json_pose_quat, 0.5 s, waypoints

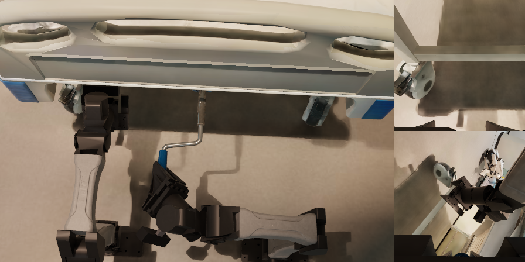R 140 80 397, 66 63 -40, 1 53 85, 23. L 333 252 227, 74 2 -67, 0 -100 -2, 74. Camera -201 -25 1618, 34 2 -94, 5 -100 0
{"right": {"position": [0.140, 0.080, 0.397], "rotation": [0.309, 0.174, 0.820, 0.450], "gripper": 0.023}, "left": {"position": [0.333, 0.252, 0.227], "rotation": [0.010, -0.914, 0.003, -0.405], "gripper": 0.074}}

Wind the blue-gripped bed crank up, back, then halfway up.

{"right": {"position": [0.140, -0.029, 0.328], "rotation": [0.302, 0.181, 0.798, 0.489], "gripper": 0.000}, "left": {"rotation": [0.010, -0.914, 0.003, -0.404]}}
